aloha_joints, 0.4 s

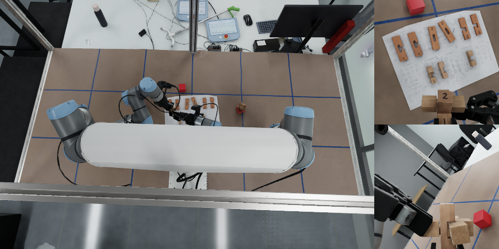R joints 12 -55 91 -8 78 63, 326 114 271, 36 90 -24, 49 -40 -77, 29. L joints -38 -121 -128 -76 -123 -54, 345 138 314, -4 -26 -96, -28 -92 26, 18. Camera -181 -4 1635, 30 1 -95, 3 -100 -1
[-0.663, -2.120, -2.236, -1.319, -2.153, -0.935, 0.21, 0.208, -0.965, 1.590, -0.136, 1.370, 1.103, 0.33]

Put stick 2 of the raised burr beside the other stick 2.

[-0.663, -2.120, -2.236, -1.319, -2.153, -0.935, 0.00, 0.209, -0.958, 1.582, -0.137, 1.372, 1.106, 0.29]
